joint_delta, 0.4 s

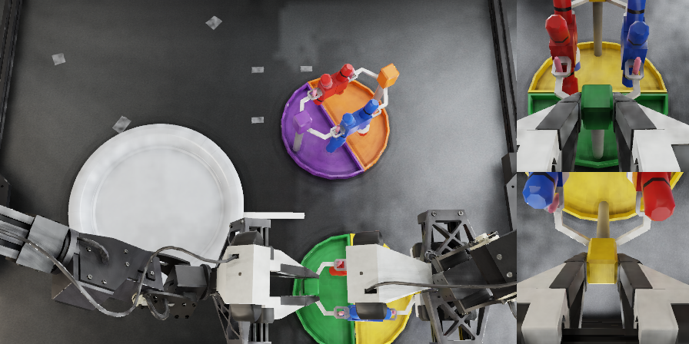R joints 23 -9 36 -1 63 23, -109 -206 120, 0 -1 -100, 100 1 0, 20. L joints -18 19 29 138 23 -149, -110 -65 116, -1 -88 -47, -100 1 0, 20. Camera -160 2 802, 28 0 -96, 0 -100 0

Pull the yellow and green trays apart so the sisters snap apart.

R508480520500497509480 L495484522501502495480
